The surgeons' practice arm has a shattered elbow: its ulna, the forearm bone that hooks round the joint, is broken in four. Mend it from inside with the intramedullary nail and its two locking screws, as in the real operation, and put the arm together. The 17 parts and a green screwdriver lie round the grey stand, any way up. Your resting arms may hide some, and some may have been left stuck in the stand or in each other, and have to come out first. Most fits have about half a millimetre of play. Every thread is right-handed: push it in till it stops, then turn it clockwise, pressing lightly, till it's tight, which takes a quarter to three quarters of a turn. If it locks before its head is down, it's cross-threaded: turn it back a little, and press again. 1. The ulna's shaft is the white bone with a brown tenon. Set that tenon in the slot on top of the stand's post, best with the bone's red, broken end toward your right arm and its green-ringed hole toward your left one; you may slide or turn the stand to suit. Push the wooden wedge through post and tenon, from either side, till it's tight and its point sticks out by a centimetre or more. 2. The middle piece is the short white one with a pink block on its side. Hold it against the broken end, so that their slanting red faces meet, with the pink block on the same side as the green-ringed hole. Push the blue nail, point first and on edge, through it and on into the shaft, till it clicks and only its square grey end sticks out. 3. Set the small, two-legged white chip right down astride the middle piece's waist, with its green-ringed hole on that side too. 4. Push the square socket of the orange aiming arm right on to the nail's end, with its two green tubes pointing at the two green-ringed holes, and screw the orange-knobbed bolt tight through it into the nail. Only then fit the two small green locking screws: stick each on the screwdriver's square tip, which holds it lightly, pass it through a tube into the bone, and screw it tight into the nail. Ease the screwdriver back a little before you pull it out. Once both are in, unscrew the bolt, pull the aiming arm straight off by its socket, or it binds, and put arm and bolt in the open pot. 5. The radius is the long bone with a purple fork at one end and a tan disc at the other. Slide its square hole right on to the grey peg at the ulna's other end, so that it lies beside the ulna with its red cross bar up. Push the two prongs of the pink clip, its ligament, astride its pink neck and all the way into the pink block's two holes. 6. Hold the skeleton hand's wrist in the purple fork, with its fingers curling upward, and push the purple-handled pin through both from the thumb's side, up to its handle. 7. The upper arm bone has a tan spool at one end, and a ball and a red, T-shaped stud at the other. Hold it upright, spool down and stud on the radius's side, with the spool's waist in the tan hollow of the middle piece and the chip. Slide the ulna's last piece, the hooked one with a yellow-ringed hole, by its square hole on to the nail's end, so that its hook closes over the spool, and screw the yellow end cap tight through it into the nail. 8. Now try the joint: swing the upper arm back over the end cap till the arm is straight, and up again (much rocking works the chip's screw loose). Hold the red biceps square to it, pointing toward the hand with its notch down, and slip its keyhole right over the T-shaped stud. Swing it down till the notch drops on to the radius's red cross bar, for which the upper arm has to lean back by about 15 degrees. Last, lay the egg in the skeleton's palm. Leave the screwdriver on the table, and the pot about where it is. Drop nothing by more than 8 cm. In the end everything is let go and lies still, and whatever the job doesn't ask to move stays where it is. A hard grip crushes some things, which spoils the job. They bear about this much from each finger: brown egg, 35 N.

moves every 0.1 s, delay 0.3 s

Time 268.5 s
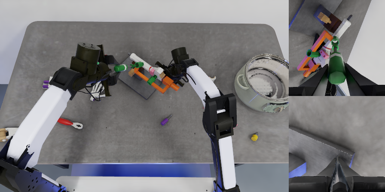C564 R525729382456586525575550457000 L482665355547569555488443581024

R502504498 L510511511
R501504498 L509510510
R501504498 L508509509
R501504498 L507510509
R501504498 L507508508498497498490
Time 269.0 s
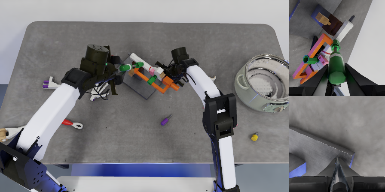C564 R525729382456586525575550457000 L486672360547568557488441580024

R501504498 L506507507497495496490
R501504498 L505506506493490492490
R501504498 L505505505491487488490
R501504498 L504504504488483485490
R501504498 L503503503486480483490
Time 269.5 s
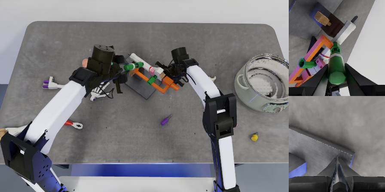C564 R525729382456586525575550457000 L489676363547568557483444581024

R501504499 L503502502484477480490
R501504498 L502501501482474478490
R501504498 L502501501482473477490
R501504498 L501501501482474477490
R502504498 L501501501485479482490
